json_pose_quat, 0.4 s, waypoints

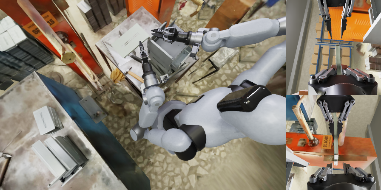R 522 -44 425, 80 60 -10, 6 9 99, 27. L 521 44 414, 91 -42 -2, -6 -9 -99, 11. Camera 206 278 1048, 14 -11 -98, -62 -78 0
{"right": {"position": [0.522, -0.044, 0.425], "rotation": [0.311, 0.319, 0.669, 0.595], "gripper": 0.027}, "left": {"position": [0.521, 0.044, 0.414], "rotation": [0.347, -0.416, 0.578, -0.610], "gripper": 0.011}}

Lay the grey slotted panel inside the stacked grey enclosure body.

{"right": {"position": [0.561, -0.014, 0.422], "rotation": [0.312, 0.316, 0.668, 0.597], "gripper": 0.029}, "left": {"position": [0.521, 0.045, 0.415], "rotation": [0.349, -0.416, 0.577, -0.610], "gripper": 0.000}}
